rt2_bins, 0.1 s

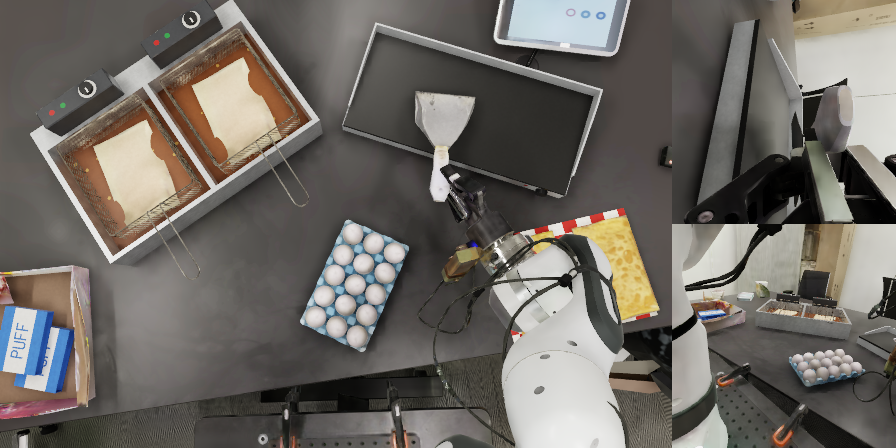R 672 -169 135, 84 51 -18, 23 -4 97, 14. Camera 451 -1 1072, 13 5 -99, 1 -100 -5

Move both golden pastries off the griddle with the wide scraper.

0 129 128 126 128 127 128 254
